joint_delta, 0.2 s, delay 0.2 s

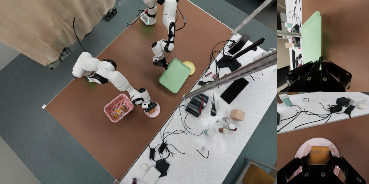R joints 18 49 -13 -93 -53 171 79, 781 -397 46, 58 -16 -80, -26 -97 1, 70. L joints -25 40 -19 -101 83 144 -21, 596 92 89, 62 2 -78, -78 -8 -62, 5. Camera 724 -554 1405, -14 16 -98, 75 66 0

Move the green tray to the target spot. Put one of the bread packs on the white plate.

R526519470516475528537460 L456620483685442440609495
